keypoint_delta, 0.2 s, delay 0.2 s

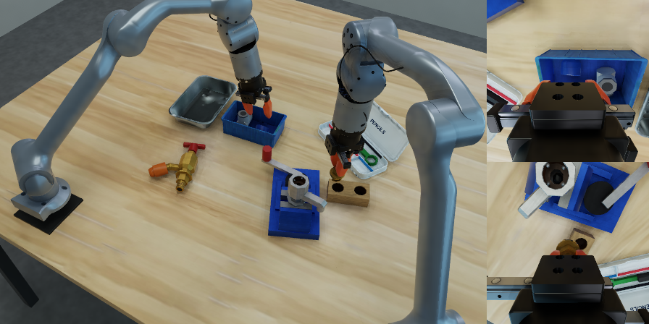R 202 726 651, 0 100 1, -21 -1 98, 20. L 40 775 882, 21 98 2, -88 18 44, 45. Camera 863, 0 74 68, 100 0 0

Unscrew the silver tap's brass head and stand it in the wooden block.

R520558536491500516509501477 L500500500496501502504499498
